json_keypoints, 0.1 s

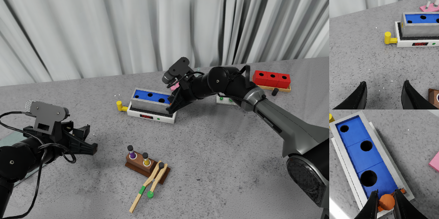R 479 -43 92, 47 46 -75, 70 -71 0, 14. L 351 218 164, 75 -32 -57, -39 -92 0, 37. Camera 8 50 657, 60 -8 -80, -14 -99 0
{"right": {"points": [421.6, -98.6, 182.3, 466.8, -31.0, 92.4, 490.3, -55.0, 92.5]}, "left": {"points": [260.4, 257.1, 232.7, 339.5, 192.0, 164.1, 361.9, 244.2, 164.0]}}

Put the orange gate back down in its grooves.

{"right": {"points": [421.7, -98.6, 182.9, 461.2, -24.3, 93.4, 497.8, -61.6, 93.8]}, "left": {"points": [260.4, 257.4, 232.9, 339.4, 192.4, 164.1, 361.8, 244.3, 164.0]}}
